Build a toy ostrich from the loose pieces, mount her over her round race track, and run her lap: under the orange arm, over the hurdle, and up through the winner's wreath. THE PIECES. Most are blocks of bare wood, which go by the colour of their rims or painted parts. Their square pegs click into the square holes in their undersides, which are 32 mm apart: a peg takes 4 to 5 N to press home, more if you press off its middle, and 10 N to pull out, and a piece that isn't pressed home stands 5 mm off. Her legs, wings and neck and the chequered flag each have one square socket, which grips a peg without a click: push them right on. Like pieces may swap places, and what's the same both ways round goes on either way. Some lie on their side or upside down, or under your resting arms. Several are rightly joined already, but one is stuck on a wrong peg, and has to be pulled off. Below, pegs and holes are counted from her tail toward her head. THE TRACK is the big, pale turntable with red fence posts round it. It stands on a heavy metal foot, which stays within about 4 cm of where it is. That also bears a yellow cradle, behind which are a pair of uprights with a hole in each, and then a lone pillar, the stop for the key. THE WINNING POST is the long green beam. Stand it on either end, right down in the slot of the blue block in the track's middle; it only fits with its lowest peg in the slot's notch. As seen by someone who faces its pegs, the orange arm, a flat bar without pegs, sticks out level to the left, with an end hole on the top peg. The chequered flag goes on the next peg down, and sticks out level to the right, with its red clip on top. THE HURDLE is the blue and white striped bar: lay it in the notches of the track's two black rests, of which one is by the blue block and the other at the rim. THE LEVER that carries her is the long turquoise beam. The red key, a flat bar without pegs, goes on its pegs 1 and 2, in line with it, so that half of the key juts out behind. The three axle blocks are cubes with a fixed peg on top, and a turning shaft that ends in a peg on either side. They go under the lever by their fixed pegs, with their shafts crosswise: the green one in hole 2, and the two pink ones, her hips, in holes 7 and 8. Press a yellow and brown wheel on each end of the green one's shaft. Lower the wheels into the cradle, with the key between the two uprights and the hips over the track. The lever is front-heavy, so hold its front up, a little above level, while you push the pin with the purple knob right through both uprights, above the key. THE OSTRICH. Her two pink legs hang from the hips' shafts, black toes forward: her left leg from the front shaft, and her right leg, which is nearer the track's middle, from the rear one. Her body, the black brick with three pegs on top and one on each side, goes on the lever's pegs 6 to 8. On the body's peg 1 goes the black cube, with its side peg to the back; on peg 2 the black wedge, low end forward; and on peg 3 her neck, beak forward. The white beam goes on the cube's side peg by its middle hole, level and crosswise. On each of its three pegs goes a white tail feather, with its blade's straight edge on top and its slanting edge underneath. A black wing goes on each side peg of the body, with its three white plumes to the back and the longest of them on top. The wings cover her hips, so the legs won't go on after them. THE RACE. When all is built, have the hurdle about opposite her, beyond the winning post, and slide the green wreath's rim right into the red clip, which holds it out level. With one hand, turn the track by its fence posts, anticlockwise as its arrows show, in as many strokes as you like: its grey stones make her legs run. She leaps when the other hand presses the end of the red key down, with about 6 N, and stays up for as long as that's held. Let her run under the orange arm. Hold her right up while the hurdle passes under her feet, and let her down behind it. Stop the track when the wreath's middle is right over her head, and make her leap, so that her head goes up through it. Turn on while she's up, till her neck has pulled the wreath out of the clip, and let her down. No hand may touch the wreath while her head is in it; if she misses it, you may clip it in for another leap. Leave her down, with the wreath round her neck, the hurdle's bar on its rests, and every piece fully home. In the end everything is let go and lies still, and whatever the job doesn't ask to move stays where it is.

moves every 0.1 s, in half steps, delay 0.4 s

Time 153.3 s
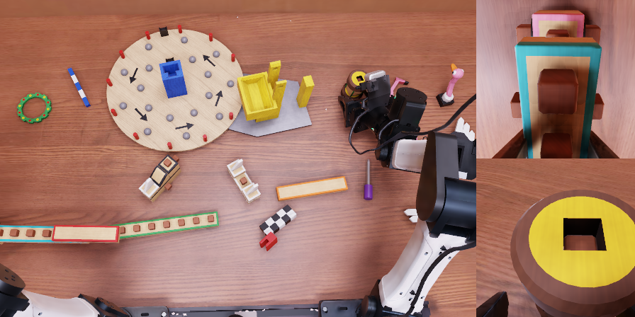C571 R575713371471551581594500533062 L382702285504600498502502600031

R503504503
R503504503
R503504503
R501504504
R501504502
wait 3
R503496503
R508490503
R503496501
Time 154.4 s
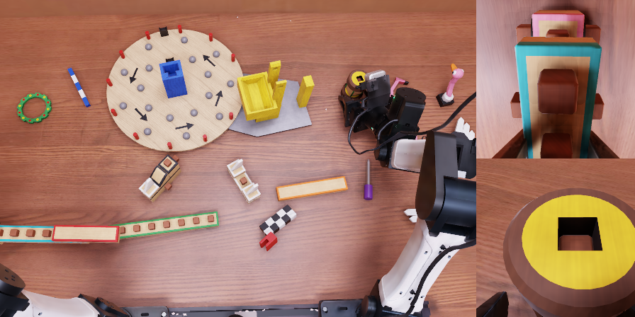C571 R575713371472551582595500532062 L382702285504600498502502600031

R500504496
R500506496
R500506496
R500506494
R500506494
R500506494
R500506494
R500506494
R500506494
R500506494
R500506494
R500506494
R500506494
R500506494
R500506494
R500504496
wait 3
